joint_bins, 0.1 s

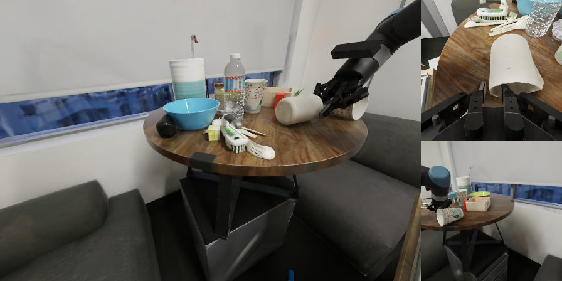R joints -225 -78 134 -120 -51 -127, 428 -19 41, 20 68 -71, 96 -29 0, 24. Camera 276 481 178, 73 -50 -47, -59 -81 -5

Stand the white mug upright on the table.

128 128 128 128 128 128 72
